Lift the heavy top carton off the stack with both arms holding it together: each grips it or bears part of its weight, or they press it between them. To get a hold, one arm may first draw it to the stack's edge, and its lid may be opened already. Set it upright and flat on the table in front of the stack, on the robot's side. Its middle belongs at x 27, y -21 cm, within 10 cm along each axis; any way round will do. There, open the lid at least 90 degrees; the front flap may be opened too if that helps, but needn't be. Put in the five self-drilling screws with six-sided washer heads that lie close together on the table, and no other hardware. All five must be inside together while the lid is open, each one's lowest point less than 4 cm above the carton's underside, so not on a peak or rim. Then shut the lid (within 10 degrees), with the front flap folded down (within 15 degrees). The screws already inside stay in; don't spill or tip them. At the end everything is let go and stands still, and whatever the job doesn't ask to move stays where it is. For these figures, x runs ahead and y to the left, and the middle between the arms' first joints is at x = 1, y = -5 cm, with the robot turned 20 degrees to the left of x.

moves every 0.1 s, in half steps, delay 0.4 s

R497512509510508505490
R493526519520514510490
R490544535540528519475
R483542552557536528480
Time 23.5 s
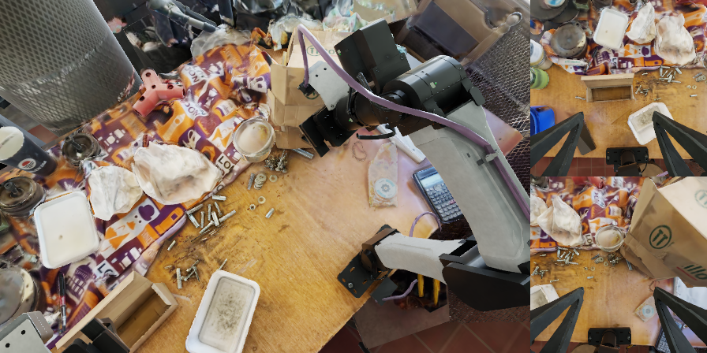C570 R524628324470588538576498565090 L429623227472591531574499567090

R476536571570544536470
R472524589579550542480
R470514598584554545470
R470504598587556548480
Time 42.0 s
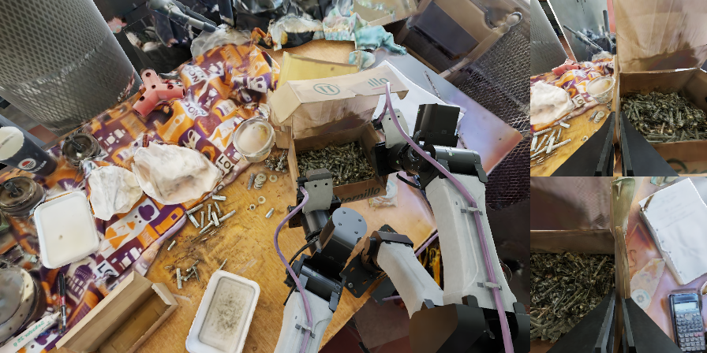C570 R563664325487585551597500524006 L518649300482540590598504518006

R501520529530494497494 L505540515518492496496
R502512531530496497494 L504528518518494496496
R502498531527496498494 L504512520515494495495
R502492527522496497494 L504502518511496496495
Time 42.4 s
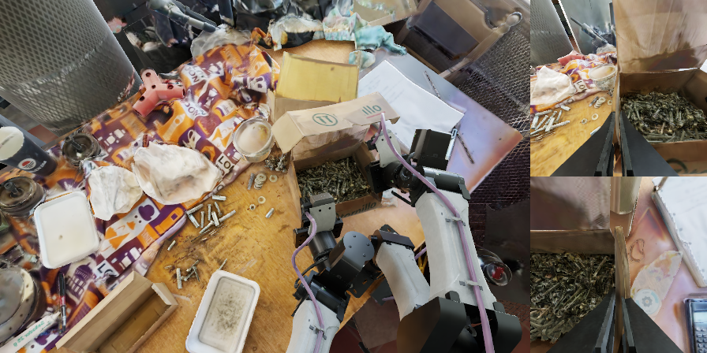C570 R564678320483584551595501530006 L520662294476539589597505524006

R504486524518496498494 L505494517510498497495
R504488520518498496494 L507496515507498496495
R505496515514498498494 L508500512503500497495
R507504510511500496494 L507506510501500496495
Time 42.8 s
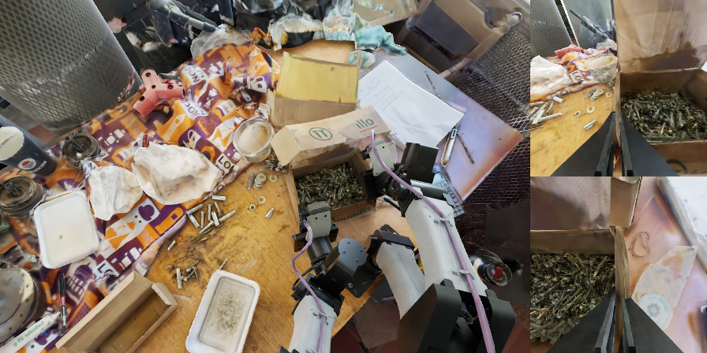C570 R564687320483583554595500530006 L521673293475537589597504525006

R507506508510500497494 L507508510
R508508506507502496494 L507508510499502496495
R508508506505502496494 L509506510
R509506503505502496494 L509504508
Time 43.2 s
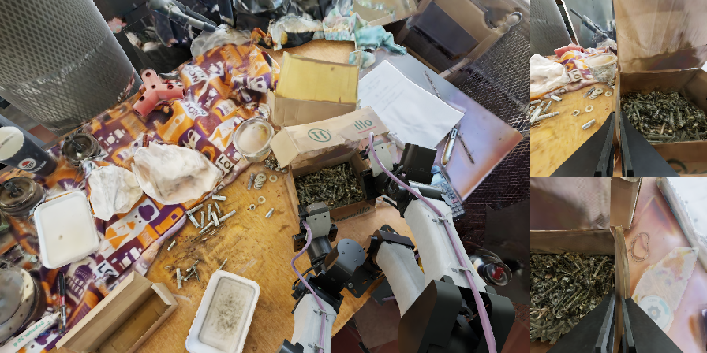C570 R564688321483582555595499531006 L521674293475537590597503526006

R510504505507502496494 L507504508
R510504505507502496494 L507504508
R509504503507502496494 L507504508
R509504503505502496494 L507502508
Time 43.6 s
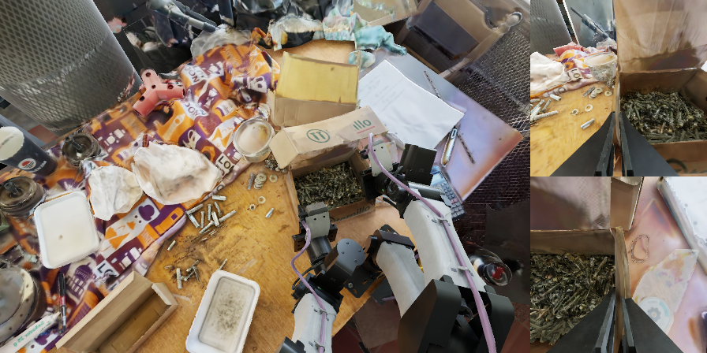C570 R564688321483581556595498531006 L521674293475537590596502526006

R509504503505504496494 L507502508
R509504503505504496494 L507502508
R509504501 L506500506
R508506498 L506498504
R506508494 L504498501
R506508492 L504498501
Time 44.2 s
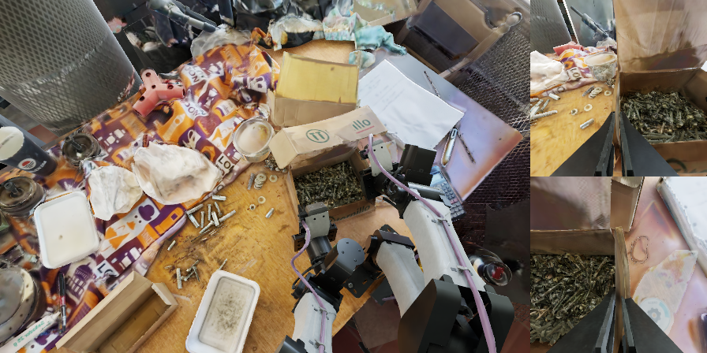C570 R564688322483580558595497532006 L521675294475537589596501526006

R506508492 L504498501
R506508492495504497494 L504498501
R506508492495504497494 L504498501
R506508492495504497494
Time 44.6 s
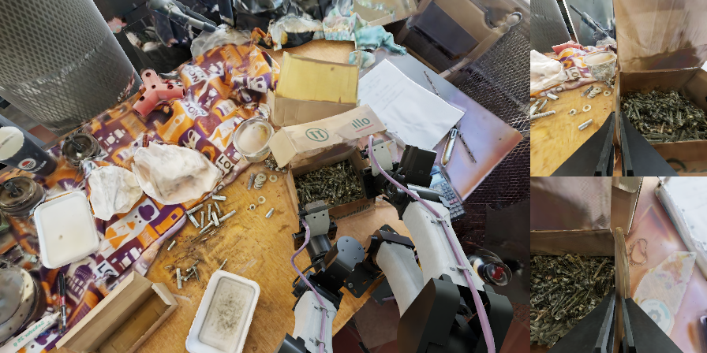C570 R564688323483579559595497532006 L521675294475537589596501526006

R506508492495504497514 L502498499501502502514
R506508492495502497512 L502498499501502502511
R508508491494502496509 L503494501501500502509
R517508495496502487500 L493496498
R517508495496500487500 L492496496
R517508495496500487500 L495496497
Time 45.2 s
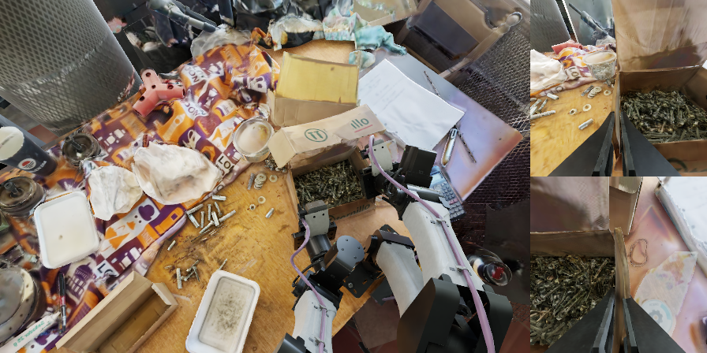C570 R563688323481578559595500531013 L521676295476538589597501525012

R517508495496500487516 L495496497502496499510
R517506495496502489516 L493496498502496499510
R516502499498502488509 L493496498502496499505
R514498504501502491500 L491496499
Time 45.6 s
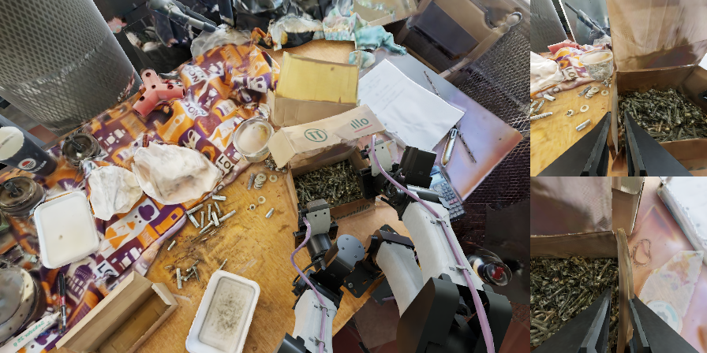C570 R562688323480578559595502531018 L522676295477539589597502524017

R511494507502502493500 L491496499
R507492508 L493496498
R506482500 L496484495
R508472493 L499472490
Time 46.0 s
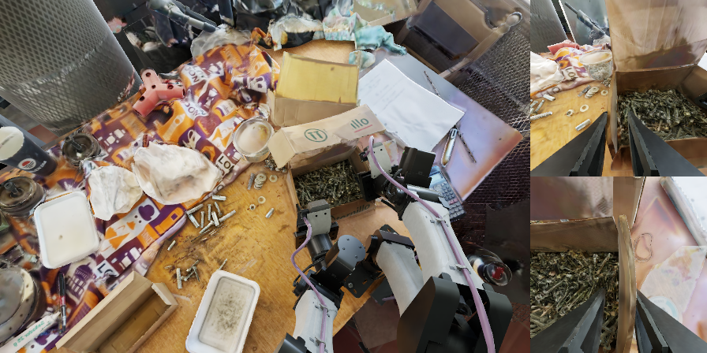C570 R563689321482581556595500531033 L522675295477539589597502524026

R512456477 L496448480
R514444464 L491428471
R523442459497504505500 L452438461474504510500
R528444457492508507500 L411466453443510527500
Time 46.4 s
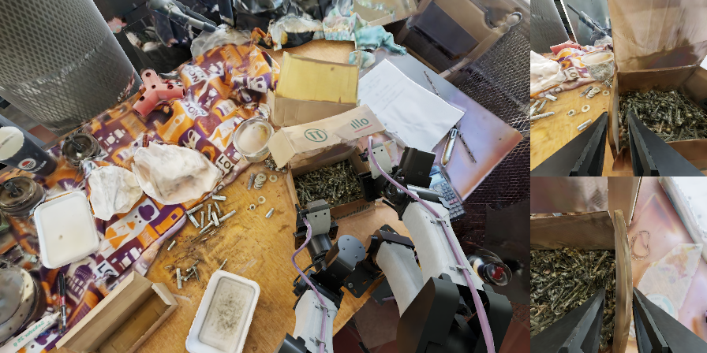C570 R564689320484581556595497531033 L522675295476538589597502525026

R562446472482526508500 L375500445416516539495
R586446485473540509500 L359522440399520545495
R606452497468550510500 L371546430389526546494
R620458501466556507500 L386560419382530544500
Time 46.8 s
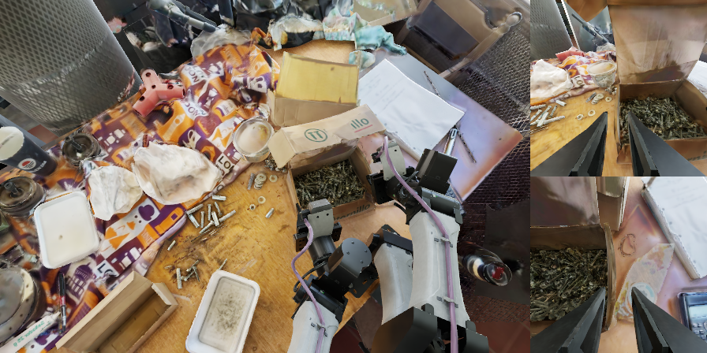C570 R572679317491580560597493524033 L517662291476541588597504525026

R629470503463558508500 L404574411374538528500
R636478505459560509500 L414582410369542510500
R644490511456558512500 L426598408363542498500
R647502514452556515500 L440604399360542488500
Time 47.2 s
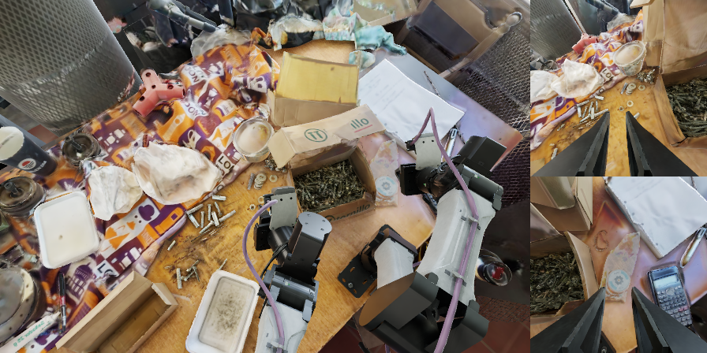C570 R586671317500586551600497504033 L496658289467564569594529518020

R638510511453554517500 L458600396364540483500
R626512506455550517500 L467590391367538479500
R585510496463540514500 L480580393393528482500
R552508485471532514500 L491570394417518484500
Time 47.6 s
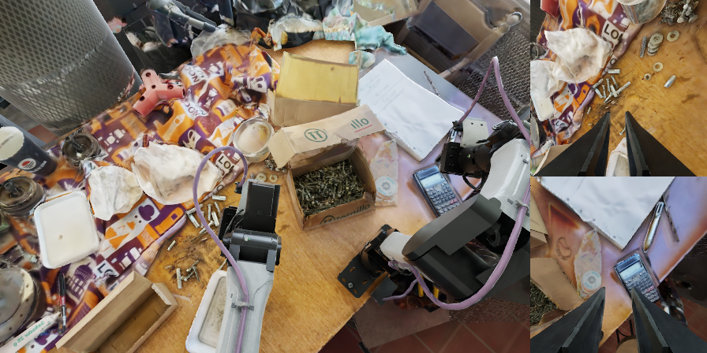C570 R611667322509595530597499477033 L479666286466590529592538488019

R512506477479520513500 L499558399439510488500
R495506478487514511500 L503552417453504490500
R489506480490510509500 L503546432461502489500
R491506486494508508500 L504540440466500492500
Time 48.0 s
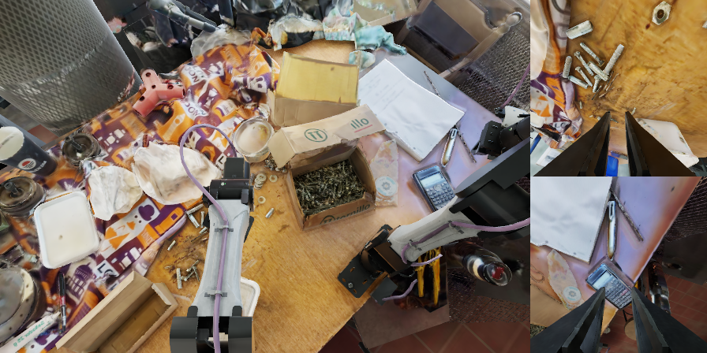C570 R634668327509599511590496457033 L471682280472594483589519459019

R493506490494508506500 L504522448472498492500
R495506491496506506500 L507510456477498493500
R496506493497506505500 L506506460479498492500
R497504497 L506506458479498492500
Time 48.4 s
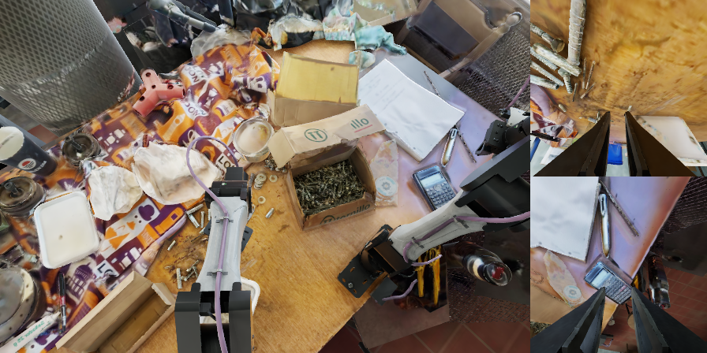C570 R635668326507600506588497453033 L471690273472591469588511453019

L506506460479498492500
L506504460479498492500
L505504463481498493500
L504500472486498496500
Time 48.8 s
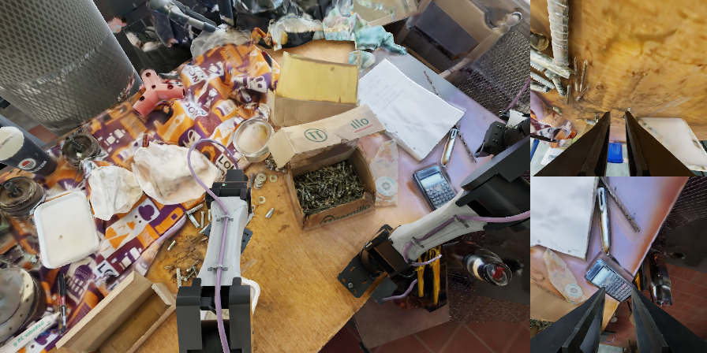C570 R634669324505600503587497451033 L471691272472590467587510453019

L503496482493498498500
L503498489
L500500494
hold
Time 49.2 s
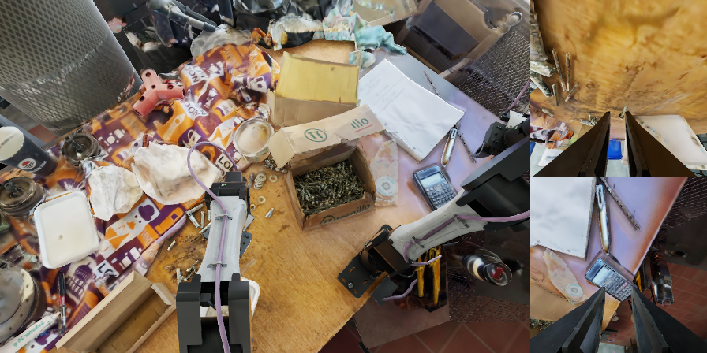C570 R634669324504600503587498450033 L471692269475589461588504453019

hold
L499498504
L499498503
L501498504
